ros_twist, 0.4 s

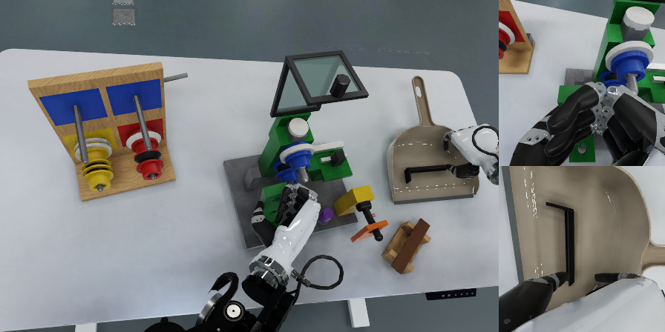R 475 -429 67, 25 6 -97, 96 10 25, 31, tips -34 98 197, -38 153 215, -44 110 161, -64 116 153, -85 122 146. L 344 22 146, 68 12 -72, 23 -97 6, 43, tips 40 101 193, 42 177 205, 46 120 151, 68 124 144, 89 128 137. Camera 146 195 762, 39 -19 -90, -7 -98 18

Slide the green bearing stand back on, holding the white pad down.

right_twist: {linear: {x: 0.000, y: 0.000, z: 0.000}, angular: {x: 0.00, y: 0.00, z: 0.00}}
right_gripper: {position: 0.032}
right_thumb: {thumb_x: 0.000, thumb_y: 0.000, thumb_z: 0.000}
right_index: {index_x: 0.000, index_y: 0.000, index_z: 0.000}
right_middle: {middle_x: 0.000, middle_y: 0.000, middle_z: 0.000}
right_ring: {ring_x: 0.000, ring_y: 0.000, ring_z: 0.000}
right_little: {little_x: 0.000, little_y: 0.000, little_z: 0.000}
left_twist: {linear: {x: -0.026, y: -0.136, z: -0.045}, angular: {x: 0.18, y: 0.02, z: -0.08}}
left_gripper: {position: 0.028}
left_thumb: {thumb_x: 0.000, thumb_y: 0.000, thumb_z: 0.000}
left_index: {index_x: 0.000, index_y: 0.000, index_z: 0.000}
left_middle: {middle_x: 0.000, middle_y: 0.000, middle_z: 0.000}
left_ring: {ring_x: 0.000, ring_y: 0.000, ring_z: 0.000}
left_little: {little_x: 0.000, little_y: 0.000, little_z: 0.000}
